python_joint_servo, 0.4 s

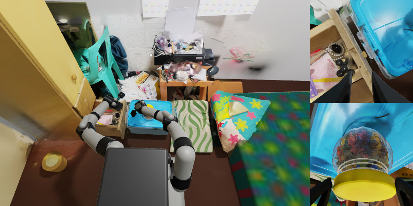R joints -57 -13 -77 -47 -39 27 -76, 529 57 131, 19 -30 -93, 84 55 0, 86. L joints -52 46 -55 -76 51 48 -19, 536 271 159, 33 -19 -93, -52 -85 -1, 27. Camera -166 -32 1327, 54 1 -84, 3 -100 0
right.servo_j([-0.991, -0.227, -1.345, -0.828, -0.688, 0.478, -1.321])
right.gripper.move(0.086)
left.servo_j([-0.908, 0.799, -0.961, -1.328, 0.882, 0.832, -0.331])
left.gripper.move(0.027)

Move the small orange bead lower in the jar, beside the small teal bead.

right.servo_j([-0.968, -0.239, -1.344, -0.799, -0.704, 0.464, -1.303])
right.gripper.move(0.076)
